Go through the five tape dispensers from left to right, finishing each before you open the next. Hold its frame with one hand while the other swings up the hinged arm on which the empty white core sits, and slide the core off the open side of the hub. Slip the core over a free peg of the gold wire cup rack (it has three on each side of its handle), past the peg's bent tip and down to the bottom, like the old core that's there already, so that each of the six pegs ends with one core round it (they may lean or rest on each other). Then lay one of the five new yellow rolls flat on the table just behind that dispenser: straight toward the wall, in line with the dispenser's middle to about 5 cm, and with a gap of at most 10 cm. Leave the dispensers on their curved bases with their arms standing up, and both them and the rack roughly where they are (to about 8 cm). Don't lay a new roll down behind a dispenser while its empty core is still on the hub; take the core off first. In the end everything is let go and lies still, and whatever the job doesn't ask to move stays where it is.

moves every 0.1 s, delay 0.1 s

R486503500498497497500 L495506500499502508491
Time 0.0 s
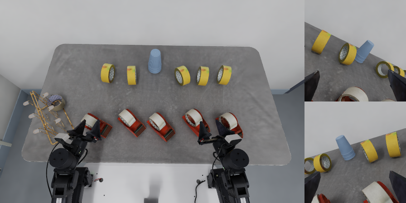C565 R561675308473511596589540520088 L438674309529509595582446481088

R472507500496494494500 L490512501497504516491
R468506501497494491500 L491516499496506521486
R470503502498496491500 L493515497498508523490
R470501502498495492500 L492516496498508523485
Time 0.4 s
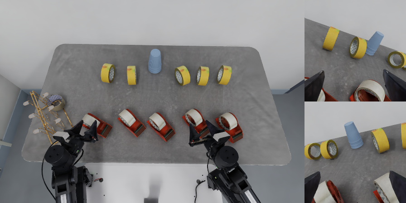C565 R548680307464521591590533528088 L432680309528521594591464481071

R470501502498495492500 L491516496498508523490
R468501502498494493500 L490516495499508524485
R467502502498493493500 L489517495499507524490
R466502501497493493500 L489517494499508524485
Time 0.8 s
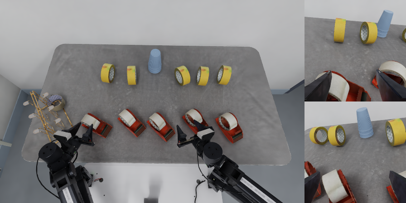C565 R534682308458531585590524536088 L427687308527532591596490475052

R465502501497493493500 L488517493499508523490
R466502501497493493500 L488517492500509523485
R466502502497493493500 L488516492500510523490
R465503502497493493500 L488515491500510523490
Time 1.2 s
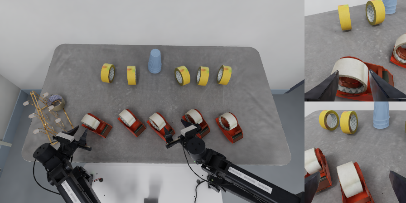C565 R521685308453541578588517544088 L420694305523541588593516468034

R465504501497492493500 L488514489501510523494
R465505501497492493500 L488513488501510523500
R464505501497491492500 L488512487501511523500
R463506500496491492500 L489510487502511522500
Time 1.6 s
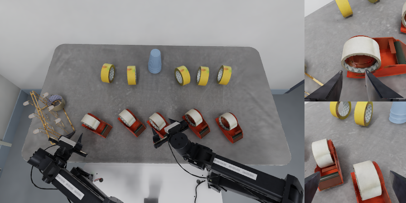C565 R507688308450550571585510552088 L413701301517549586582541460028

R464507500496491492500 L490509487503511522500
R464509499495491492500 L493505490503512522500
R464509499495490492500 L496502493503513522500
R464509499495490491500 L501500502502511517500
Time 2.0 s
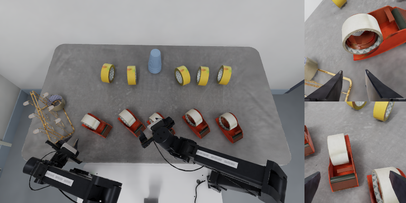C565 R493691308448559561579506561088 L409704297514552585561563452028

R465509498496490491500 L505500509501508511500
R465509498495490491500 L503500508501503505500
R465510498495490491500 L501500503
R465510498495490492500
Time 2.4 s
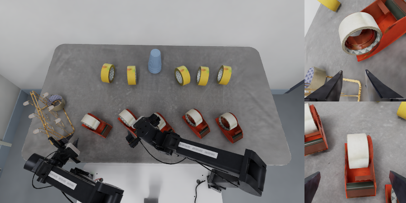C565 R478693309447568551571502570088 L410704299514552585550570449028

R466510498495490492500 L502500500
R466510499495490491500 L503500500
R466511499495490491500 L503500500
R466513498495490491500
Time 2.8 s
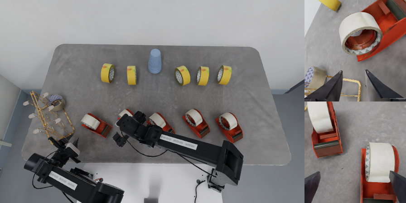C565 R464696309449576540562500578088 L410704299514552585551570449028

R467513499495490491500
R468515499494490491500
R471517500495491491500
R483515498496493493500
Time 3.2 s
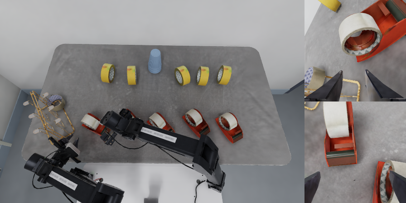C565 R451700310452582530553500585088 L410704299514552584551569449028

R487515498497494493500
R485513501497495494500
R486516501497495495500
R490515499497495495500
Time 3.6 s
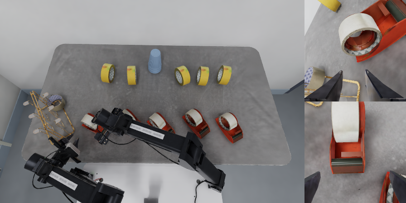C565 R445703310455586524547499588088 L410704299514552584551569449028

R494510500498497496500
R496510500498498497500
R496511501
R496512501
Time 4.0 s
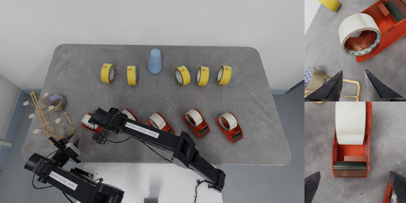C565 R442705310457587522544500590088 L410704299514552584551569449028

R496512501
R495511502499499498500
R495511502
R498510500
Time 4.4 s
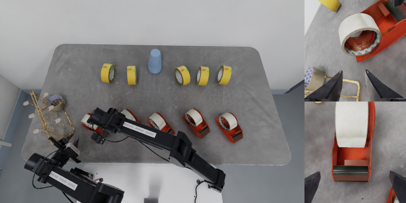C565 R441707311457588522544499590088 L410704299514552584551569449028

R500507500
R500505500
R500505500
R500506500
R500506500
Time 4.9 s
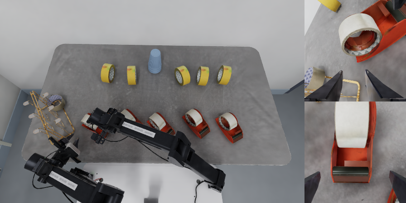C565 R441708311458588521544499590088 L410704299514552584551569449028

R500505500
R500502501
hold
hold
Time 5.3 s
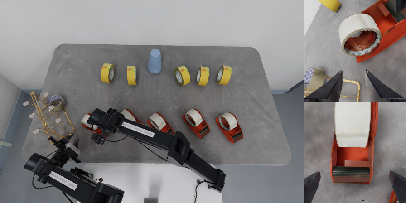C565 R441709311458588521544500590088 L410704299514552584551569449028

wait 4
R495504499500502500500
R490508499500504500500
R487515501500503500500
R487519505
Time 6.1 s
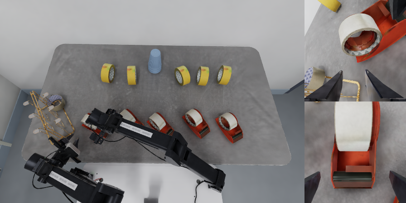C565 R437712311458588521545500589088 L410704299514552584551569449028

R490517507
R492514506
R494508505
R496506504
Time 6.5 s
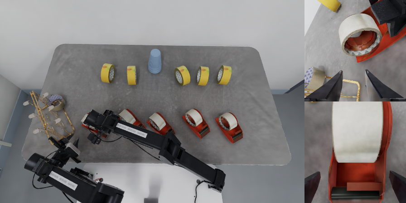C565 R433718313458588521545500589088 L410704299514552584551569449028

R499504503500501499466
R501502502500501499466
R502501501500501500480
R501501500500501500486
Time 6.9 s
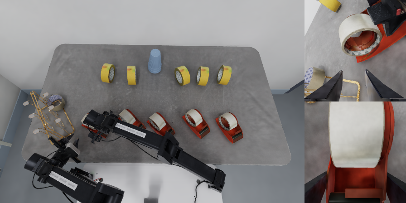C565 R433719313458588521545500589069 L410704299514552584551569449028

R501500501500501500486
R501500501500501499486
hold
hold
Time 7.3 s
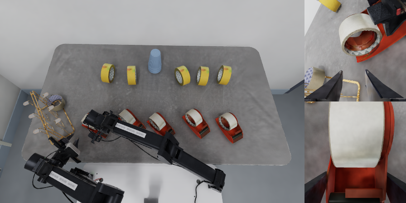C565 R433719313459589521546500589069 L410704299514552584551569449028

hold
hold
R502500498501506500490
R504499496501512500490
R505499494500516500490
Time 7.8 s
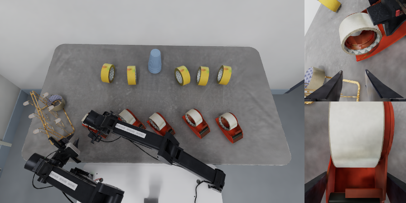C565 R433719313460588525552500585069 L410704299514552584551569449028

R506499494500518500490
R506500495500517499490
R505501495500516499490
R504501498500510499490
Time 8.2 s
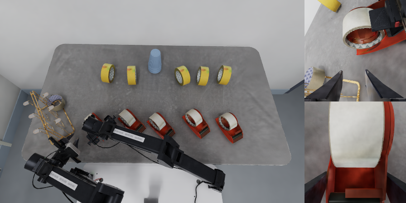C565 R435719310466588532569500572069 L410704299514552584551569449028

R502500500501505500490
R501500501501501500514
R501501501501500499513
R501500500501500499509
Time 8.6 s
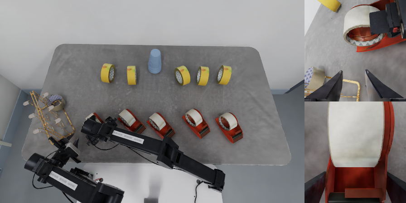C565 R435719310468588534572499570080 L410704299514552584551569449028

hold
hold
hold
R500500498503500503500
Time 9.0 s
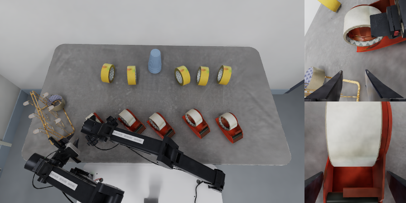C565 R436719310468588535572499569080 L410704299514552584551569449028

R502501497507500507500
R500496498511500512500
R496491499514500517500
R496491499515500518500
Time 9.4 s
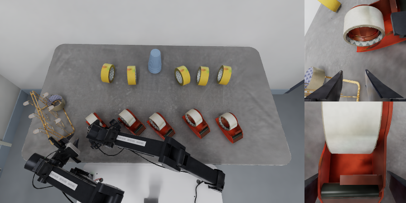C565 R438722308461581544572497569080 L410704299514552584551569449028

R497492499515500517500
R497492499515500517500 L502500507
R498491499515500517500 L504500515
R499491499515500517500 L501501519
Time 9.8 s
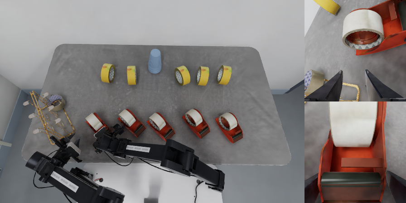C565 R440724307448564557572498569080 L413704301517551584550569448028

R499490498515500517500 L498500520499497500500
R497489500510499512500 L496499512499496500500
R497490500509499511500 L496499511500496501500
R501495499509500510500 L499501512
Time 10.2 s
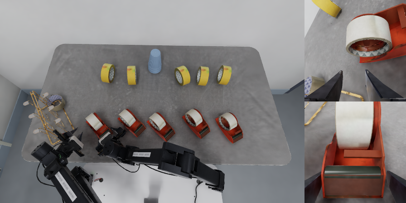C565 R440722306438546564572499570080 L414704307517552584551568448028

R502499498509500509500 L498499513
R500497498506500506500 L496498508
R499495499504500505500 L496499507
R500497499504500504500 L498500508
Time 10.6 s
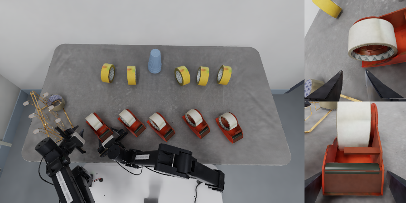C565 R440721306435534568572499569080 L415704310516552584552568448028

R501500499504499504500 L498499509
R501500499504499504500 L497498509
R501498498503499504500 L497499509
R500498498502500503500 L497498507
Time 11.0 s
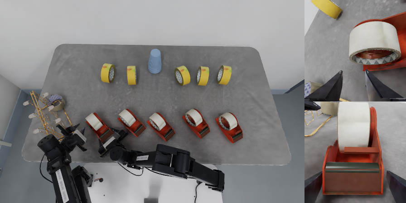C565 R441722305434529569572499569080 L415704313516552584552568447028

R500499499501500502474 L496498504
R500500500501500501474 L496498502
R500499500501500500486 L496499502
R500499500500500500486 L496499502
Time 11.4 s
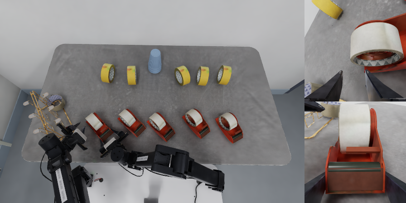C565 R440722305434528569572499569069 L415704313516552584552568448028

R500499500500500500486 L496498502
L498499501
hold
hold
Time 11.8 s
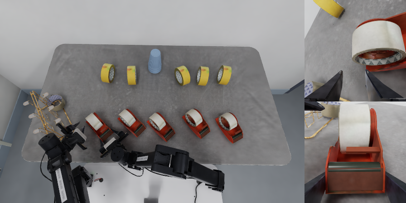C565 R440722305434528569572499569069 L415704314514552584552569449028

hold
hold
L501508511
L503516521
L501514523
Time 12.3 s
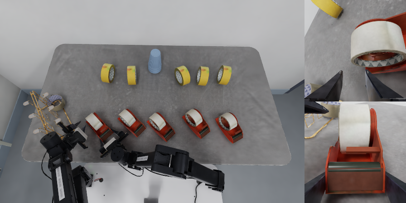C565 R440722305434528569572499569069 L416708317516553583551567447028

L499508521
L499504516
L500503511
L500501506
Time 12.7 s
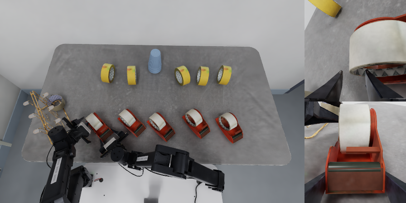C565 R440722305434528569572499569069 L416711323515552584551568448028

L500500502
L500500501500500500472
L500501500500500500472
L500501500500500500486
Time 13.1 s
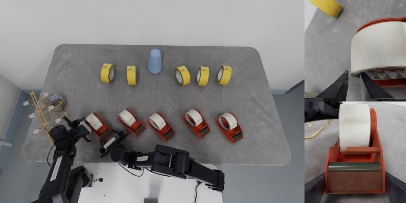C565 R440722305434528569572499569069 L416711324514552584551569449006

L500501500500500500494
L500501500500500500495
L500501500500500500495
L501493497498500498495
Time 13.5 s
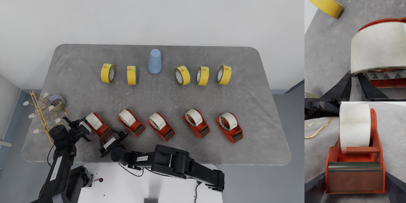C565 R440722305434528569572499569069 L416711324514551585551569449006

L503485495496500497495
L508479490494501495495
L512476487494501493495
L517478483493501492495
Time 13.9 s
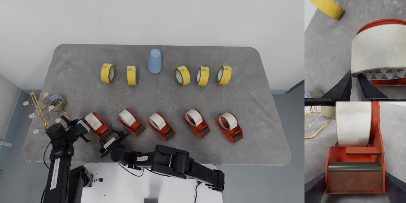C565 R440722305434528569572499569069 L418703321516556582554564446006

L520481480493501491495
L523487477492501491495
L525491475492501491495
L524497474492501492495
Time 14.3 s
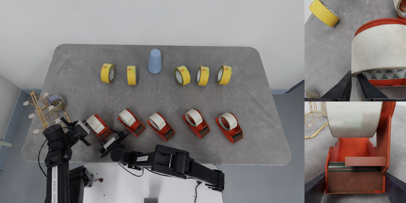C565 R440722305434528569572499569069 L425696314522559578559556441006

L523503474492500493495
L519507478492500494495
L514509482493499495495
L501508483494499497495
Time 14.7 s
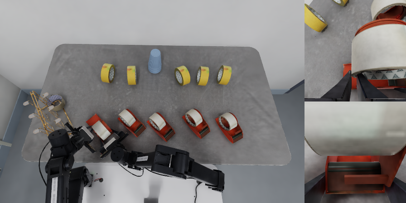C565 R440722305434528569572499569069 L433696307527562574562548438006

L491507483496499498495
L484506479
L481505476
L489504482498503502495
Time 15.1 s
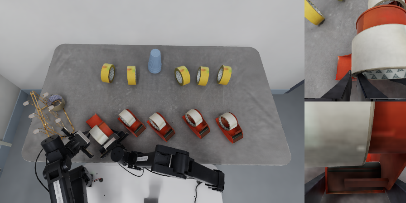C565 R440722305434528569572498569069 L426697300526563573566544439006

L501503491499504502495
R491498505 L505496499502504501495
R483497510500502501490 L503496500502502500495
R477500513500503500490 L496486497498502502495
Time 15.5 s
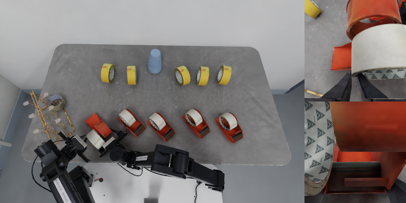C565 R437721307434528570572499569069 L425698298525565572563546437006

R475501514500504500490 L491477491494502504495
R478501515500505500490 L489475495490503508495
R485511517499506496490 L495478498486506508495
R498518516499506493490 L497481503484506507495
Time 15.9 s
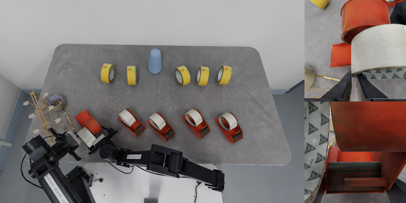C565 R425715309433522571573504568069 L415688299511575565554550432006

R508522512499505492490 L498482505484506506495
R510522510499504492519 L495483509485505507495
R506513506500502495519 L488484512485503511495
R502505501500501498513 L481483517486502516495
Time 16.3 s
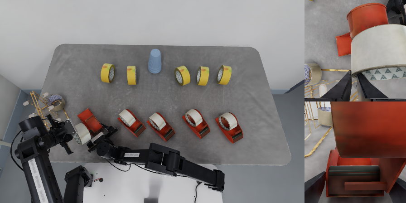C565 R427720313438527574576500565085 L413681304506588548543541419006

R500505499 L479482519487502517495
R509499489 L480483520487503517495
R517493479 L481484520488503517495
R522483477496500497500 L481486521488503518495
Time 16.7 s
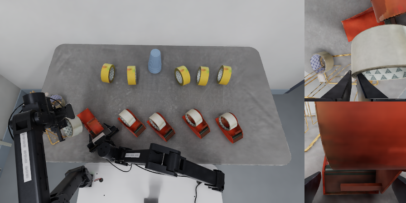C565 R431721310439529574576497564086 L405675313488594532530534411006

R521478479493500495500 L481485521488503518495
R525481487488500490500 L480487522488503518495
R529488491485500486500 L480488522488503519495
R531490495484499485500 L480490522488504519495
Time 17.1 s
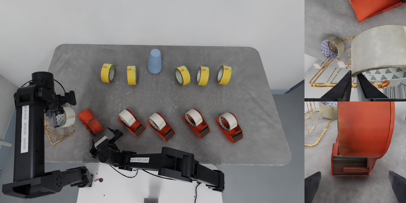C565 R439712303442544569576497565086 L399669323468593520520527406006

R533492498483499484500 L479491522488504519495
R534493501483499483500 L477494522488504520495
R534491503483499484500 L477496522489503520495
R534491504483499484500 L476499521488503519495
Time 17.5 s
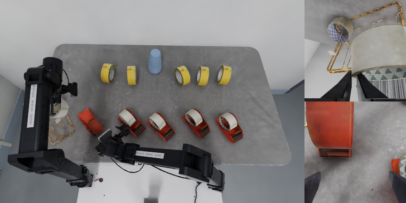C565 R451707303453567557575496567086 L391667333447584510510517402006

R534492505483499484500 L476500520487502519495
R535494507483499484500 L475504518486501519495
R535494508483499485500 L475506517485501518495
R535495509483499485500 L483503509490500512495
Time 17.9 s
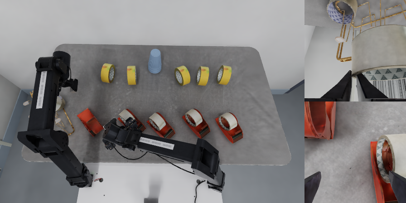C565 R463704307467585541574497567086 L383670341430571499505504400006

R534498510483498484500 L492500502495500506495
R532503510483497484500 L496497498498500503495
R529505508485497486500 L497498498
R522504504488498489500 L498498498
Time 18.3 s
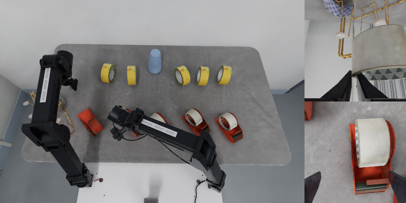C565 R473703313482596523573497568086 L381670342427568497505501400006

R517504502488498490500 L498499499
R515505502488498490500 L498499499
R515505502488499490500
R511504499492499493500
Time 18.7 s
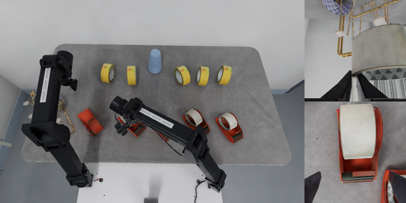C565 R478704316493599509572498570086 L381669342426567496505500400005

R507505496494499496500
R503506496496499497500
R502507498496499497500
R503508498496500497500
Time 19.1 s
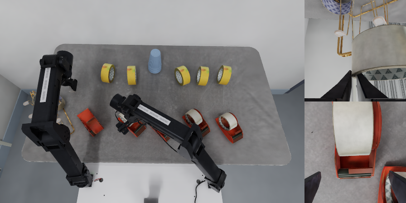C565 R479706315497600505571499571086 L381669342426567496505500400005

R503507498496500497500
R503504498497500498500
R503501498
R502500498
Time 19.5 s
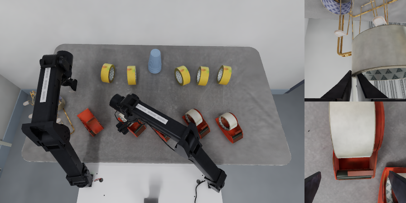C565 R479708315499600503571499571086 L381670342426567496505500400005

R502500498
R502500498
R502500498
R502500498
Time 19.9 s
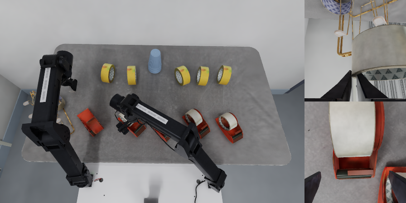C565 R479708315499600502571499571086 L381670342426567496505500400005

hold
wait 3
L498508502497502502495
L496516504494505504495
L497522505496503504495
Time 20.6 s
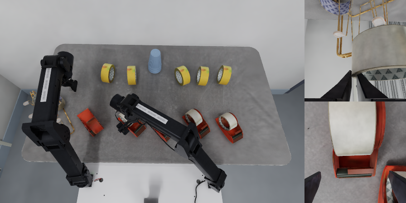C565 R480708315500600501571499571086 L380673342424565494503495400005

L498522504500500503495
L499525502503497501495
L501532501505494497495
L502539500507492494495
